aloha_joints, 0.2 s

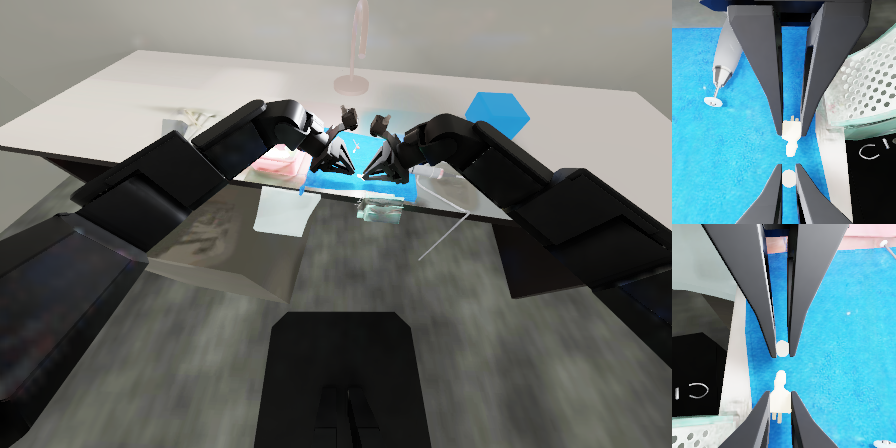R joints -47 33 50 -89 -63 39 57, 559 -54 35, 12 72 -69, 99 -17 -1, 13. L joints 57 -23 -59 74 65 -55 -52, 567 -10 42, -9 -75 -66, -99 11 1, 8. Torso joints 120. Base. Camera 219 25 376, 50 0 -86, 0 -100 0
[0.995, -0.403, -1.030, 1.286, 1.141, -0.967, -0.899, 0.08, -0.820, 0.573, 0.873, -1.559, -1.106, 0.681, 1.000, 0.13, 0.120, 0.000, 0.000, 0.000]

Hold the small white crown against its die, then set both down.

[0.995, -0.403, -1.026, 1.286, 1.141, -0.967, -0.899, 0.04, -0.821, 0.573, 0.873, -1.558, -1.106, 0.681, 1.000, 0.08, 0.120, 0.000, 0.000, 0.000]
